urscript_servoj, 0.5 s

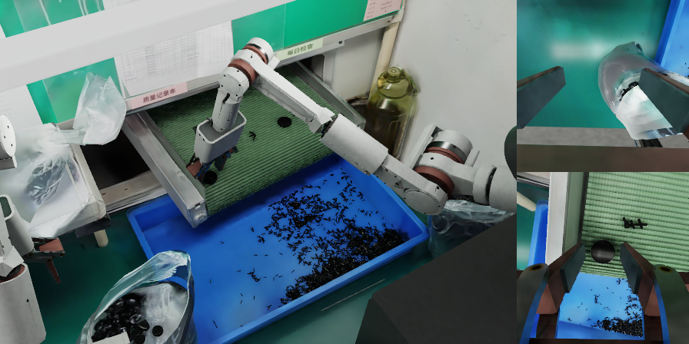R joints 158 -112 -110 -45 3 96 18, 637 32 199, 33 4 -94, 20 -98 2, 43. L joints -128 -89 99 -113 -14 150 -20, 473 407 293, 0 -2 -100, 2 -100 2, 78. Camera -44 300 1014, 58 -33 -75, -49 -87 0
servoj([2.7524, -1.9548, -1.9166, -0.7901, 0.0578, 1.6787, 0.3219]) # right
rq_move(115) # right
servoj([-2.2352, -1.5564, 1.7342, -1.9786, -0.2513, 2.6147, -0.3562]) # left
rq_move(0) # left

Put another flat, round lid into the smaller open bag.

servoj([2.7631, -1.9364, -1.9721, -0.7590, 0.1206, 1.6534, 0.3372]) # right
rq_move(184) # right
